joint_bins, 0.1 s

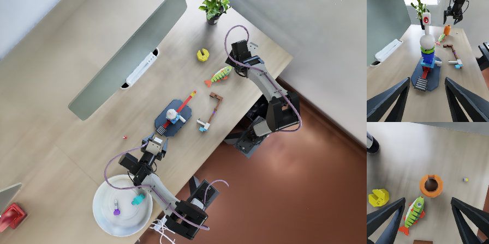R joints -29 95 63 -37 18 44, 297 -443 112, 16 -44 -89, -97 -25 -5, 85. L joints 5 96 57 -31 63 67, 342 100 161, 24 -87 -42, -97 -26 0, 63. Camera 240 50 1176, 7 -7 -100, -75 -66 0

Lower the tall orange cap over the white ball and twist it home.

128 128 128 128 128 128 245 128 128 128 128 128 128 178
